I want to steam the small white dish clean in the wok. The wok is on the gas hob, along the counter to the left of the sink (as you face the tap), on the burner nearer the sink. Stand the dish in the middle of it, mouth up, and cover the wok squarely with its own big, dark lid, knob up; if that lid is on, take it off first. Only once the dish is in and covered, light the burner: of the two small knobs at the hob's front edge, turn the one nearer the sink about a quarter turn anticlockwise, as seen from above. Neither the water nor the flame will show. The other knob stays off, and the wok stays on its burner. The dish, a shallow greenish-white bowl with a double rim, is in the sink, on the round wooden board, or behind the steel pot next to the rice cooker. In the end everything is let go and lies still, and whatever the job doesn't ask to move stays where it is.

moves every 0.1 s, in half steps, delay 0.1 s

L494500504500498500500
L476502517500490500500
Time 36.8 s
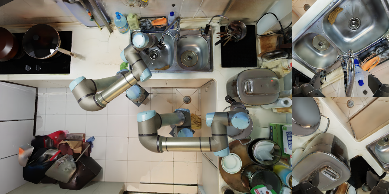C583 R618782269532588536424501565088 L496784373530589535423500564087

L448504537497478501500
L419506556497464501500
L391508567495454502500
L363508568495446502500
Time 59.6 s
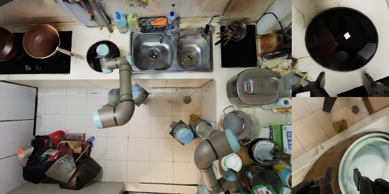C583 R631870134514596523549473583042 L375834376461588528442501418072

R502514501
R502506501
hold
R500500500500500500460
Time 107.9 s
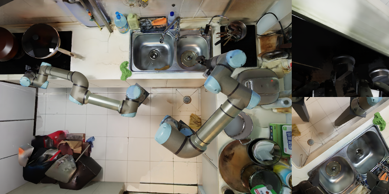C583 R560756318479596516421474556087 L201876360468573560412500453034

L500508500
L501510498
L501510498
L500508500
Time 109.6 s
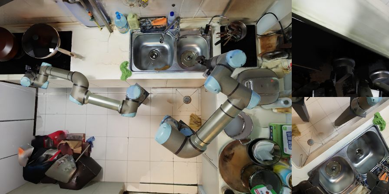C583 R560756318479596516421474556087 L201878360468573560412500453034

L501494498499488497494
L499492497496474494500
L499494497496464491500
L498492499497464492500
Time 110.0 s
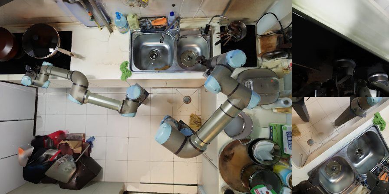C583 R560756318479596516421474556087 L201878360465575556417502445028

L498492499498464490493
L498492499498464490493
L498492499498464490494
L497492496500466491500
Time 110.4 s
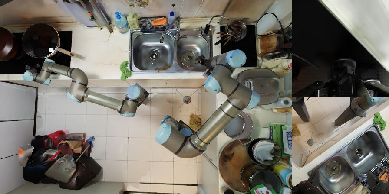C583 R560756318479596515421474556087 L201878360458578546432506427021

L499492497501466489500
L499492497503466490500
L499492497503464490500
L498492499503464490500
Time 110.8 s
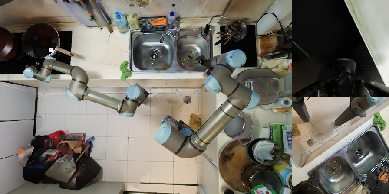C583 R560756318479596516421474556087 L201878359454581537450511414021

L498492499504466488500
L501492498504466488500
L501492498504466488500
L501494498504466488500
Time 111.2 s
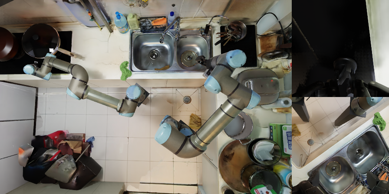C583 R560756318479596515421474556087 L201878359453584528471515406021

L498492499505466489500
L498496499505466489500
L500500500505466489493
L501500498506466487493
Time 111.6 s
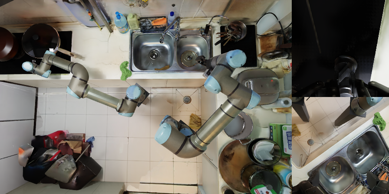C583 R560756318479596516421474556087 L201877359454586520493519402021

L501500498508466488493
L503502499508468488500
L503502499504480493500
L502502501502492496500
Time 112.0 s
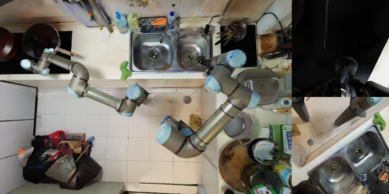C583 R560756318479596516421474556087 L201876359457589515514524404014

hold
hold
hold
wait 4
L500498500500500500516
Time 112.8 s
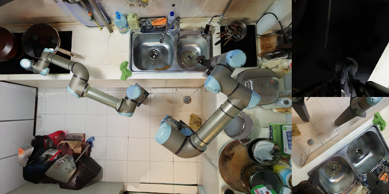C583 R560756318479596515421474556087 L201877359457589515516524404014

L500494500500500500516
L507474495497502501519
L512454490496506503507
L519432485492514507514
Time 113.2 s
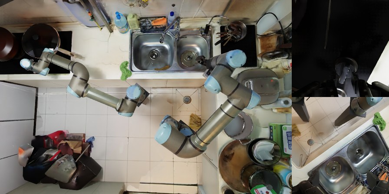C583 R560756318479596515421474556087 L202875358457589514516523404032

L520424483493520510510
L523424476488528512522
L522424473487532513513
L522426473483536516524
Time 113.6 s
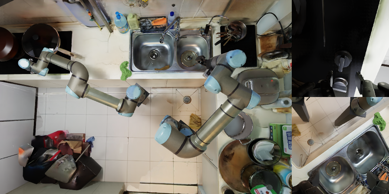C583 R560756318479596515421474556087 L206864355455588515501518402051

L523426471485536517513
L522428473484534514524
L520430472486534515513
L515440478487528513517
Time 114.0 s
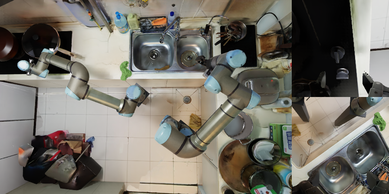C583 R560756318479596515421474556087 L210852350450585517478507403076

L514450480490524511506
L507470490495512506505
L505482494498506504500
L501492498
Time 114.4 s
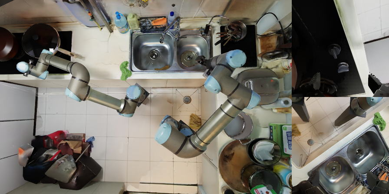C583 R560756318479596515421474556087 L212845348448583519465500406087

L501492498
L500492500
L500492500
L500494500
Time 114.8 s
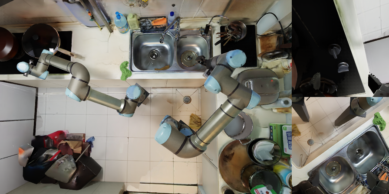C583 R560756318479596515421474556087 L212845348447583519465500406087

L500496500
hold
hold
hold
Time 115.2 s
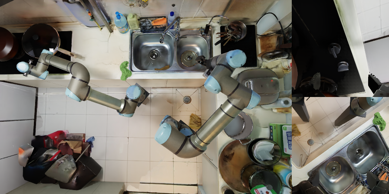C583 R560756318479596515421474556087 L212844348447583519465500406087

hold
hold
hold
hold
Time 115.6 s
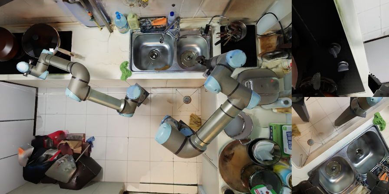C583 R560756318479596515421474556087 L212844348447583519465500406087

hold
hold
hold
hold
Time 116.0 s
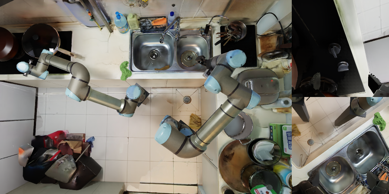C583 R560756318479596515421474556087 L212844348447583519465500406087

hold
hold
hold
